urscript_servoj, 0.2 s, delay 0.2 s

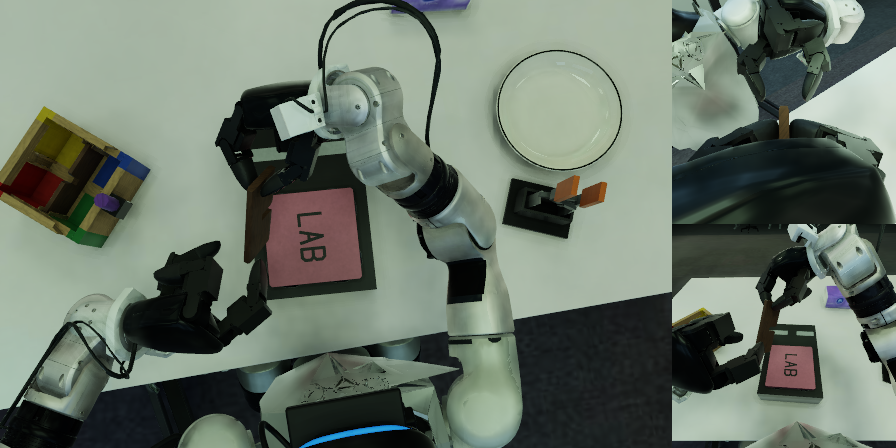R joints -83 -20 27 20 1 44 72, 273 51 229, -79 44 -42, 55 82 -17, 8, tips -27 80 125, -26 94 120, -56 44 53. L joints -72 113 -84 -40 61 0 74, 204 91 205, 67 -54 -51, -55 -82 15, 44, tips 26 57 123, 31 113 125, 53 41 49. Camera 154 -9 780, 12 -2 -99, -16 -99 0
servoj([-1.4476, -0.3481, 0.4782, 0.3498, 0.0098, 0.7735, 1.2564]) # right
rq_move(235) # right
set_thumb([-0.027, 0.080, 0.125]) # right
set_index([-0.026, 0.094, 0.120]) # right
set_middle([-0.056, 0.044, 0.053]) # right
servoj([-1.2589, 1.9790, -1.4612, -0.7040, 1.0615, 0.0012, 1.2951]) # left
rq_move(137) # left
set_thumb([0.026, 0.057, 0.123]) # left
set_index([0.031, 0.113, 0.125]) # left
set_middle([0.053, 0.041, 0.049]) # left

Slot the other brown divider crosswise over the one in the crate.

servoj([-1.4537, -0.3535, 0.4704, 0.3558, 0.0169, 0.7737, 1.2562]) # right
rq_move(255) # right
set_index([-0.026, 0.095, 0.121]) # right
servoj([-1.2586, 1.9798, -1.4613, -0.7042, 1.0598, 0.0015, 1.2951]) # left
rq_move(146) # left
